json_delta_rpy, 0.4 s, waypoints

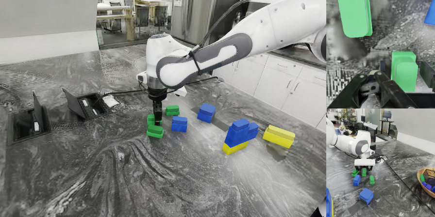R 712 76 17, -1 1 -100, -63 78 1, 56. Camera 375 574 499, 43 -70 -57, -84 -55 4

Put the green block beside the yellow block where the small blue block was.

{"arm": {"position": {"x": -1.0, "y": -0.7, "z": 1.8}, "rotation": {"roll": -0.4, "pitch": 0.0, "yaw": -0.1}, "grip": 0.63}}
